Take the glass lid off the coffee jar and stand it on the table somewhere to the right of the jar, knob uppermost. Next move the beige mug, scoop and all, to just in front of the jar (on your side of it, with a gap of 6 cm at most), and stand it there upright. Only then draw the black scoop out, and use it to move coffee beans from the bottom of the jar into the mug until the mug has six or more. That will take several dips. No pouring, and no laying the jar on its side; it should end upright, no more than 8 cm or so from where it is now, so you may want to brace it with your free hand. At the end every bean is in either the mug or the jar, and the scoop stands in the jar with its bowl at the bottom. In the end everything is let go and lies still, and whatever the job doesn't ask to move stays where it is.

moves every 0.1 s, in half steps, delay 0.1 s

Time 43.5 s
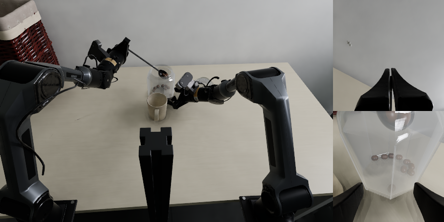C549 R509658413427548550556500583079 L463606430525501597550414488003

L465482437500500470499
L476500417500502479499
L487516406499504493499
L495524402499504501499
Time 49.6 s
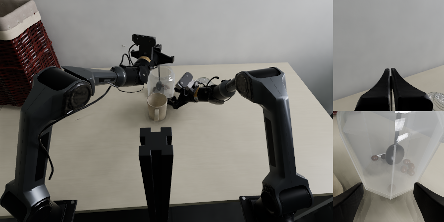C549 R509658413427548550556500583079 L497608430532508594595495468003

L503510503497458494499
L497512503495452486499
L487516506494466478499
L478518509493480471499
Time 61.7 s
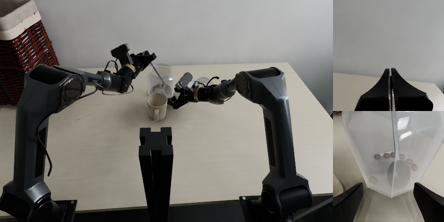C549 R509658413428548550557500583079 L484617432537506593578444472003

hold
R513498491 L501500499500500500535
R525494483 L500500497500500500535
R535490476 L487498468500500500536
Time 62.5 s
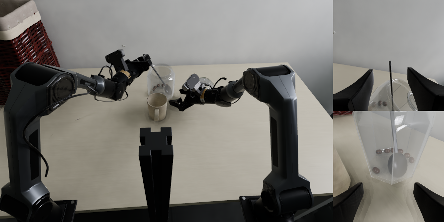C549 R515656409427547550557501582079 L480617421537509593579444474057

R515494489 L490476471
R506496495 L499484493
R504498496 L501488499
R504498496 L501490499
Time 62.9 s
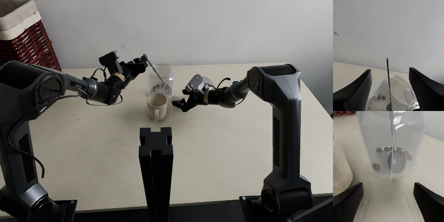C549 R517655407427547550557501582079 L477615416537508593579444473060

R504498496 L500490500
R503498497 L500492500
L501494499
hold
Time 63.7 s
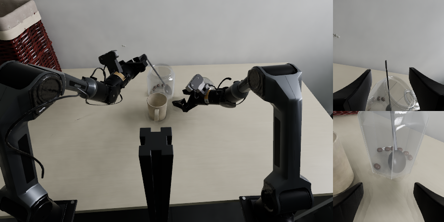C549 R518655407427547550556501583079 L477613416537507593579445473060

hold
hold
hold
hold
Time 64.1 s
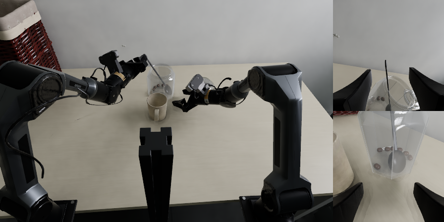C549 R518655407427547550556501583079 L477613416537507593579445473060

hold
hold
hold
hold
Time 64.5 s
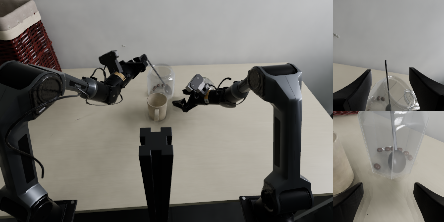C549 R518655407427547550556501583079 L477613416537507593579445473060

done
